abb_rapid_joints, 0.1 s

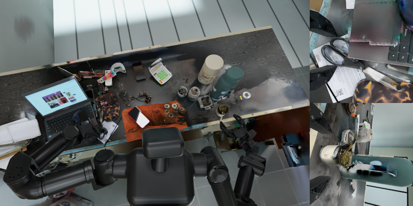R joints 47 -20 -42 -109 -34 -6 53, 293 -442 52, 88 40 -26, 42 -91 1, 95. L joints 126 66 98 -140 149 23 55, 184 379 11, 0 0 -100, 49 -87 0, 69. Camera 8 15 1186, 32 0 -95, -1 -100 -1
T_ROB_R: MoveAbsJ [47.1,-20.4,-42.0,-109.1,-33.7,-5.9,53.3], vmax, fine, tool0;
T_ROB_R: g_MoveTo 95.0;
T_ROB_L: MoveAbsJ [125.7,66.3,98.4,-140.5,148.9,23.2,55.3], vmax, fine, tool0;
T_ROB_L: g_MoveTo 68.5;

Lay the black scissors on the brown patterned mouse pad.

T_ROB_R: g_MoveTo 94.8;
T_ROB_L: MoveAbsJ [126.0,66.2,97.2,-142.3,149.8,19.4,56.4], vmax, fine, tool0;
T_ROB_L: g_MoveTo 27.5;
